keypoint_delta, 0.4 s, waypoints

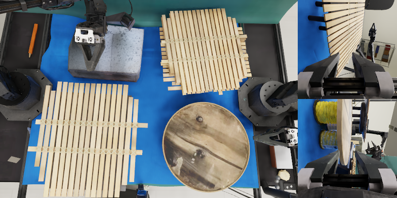R 419 676 23, -99 11 -10, -11 -99 -1, 28. L -136 537 221, -2 41 -91, -1 -91 -41, 23. Camera 791, 5 97 23, 100 -5 0

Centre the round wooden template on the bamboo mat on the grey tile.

R474518497500505499499494499 L440472523550557524532552547
